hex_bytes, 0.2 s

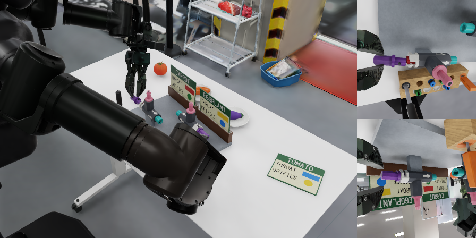R 86 806 860, 23 11 97, 11 -99 8, 36. L -164 806 1118, -10 85 -52, -73 -42 -54, 20. Camera 890, 0 64 77, 100 -1 0

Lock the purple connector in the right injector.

8077D97FF79D80B7C79E3800800800800800800FFF
